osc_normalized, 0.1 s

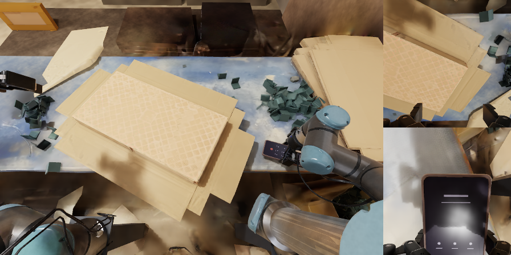R 327 -407 37, 0 0 -100, -92 39 0, 80. L 368 431 409, 45 0 -89, 3 100 1, 88. Camera 69 -3 758, 47 0 -88, 0 -100 1

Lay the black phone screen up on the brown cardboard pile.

[-0.002, 0.002, -0.003, 0.000, 0.000, 0.000, -0.25, 0.000, 0.000, 0.000, 0.000, 0.000, 0.000, -1.00]
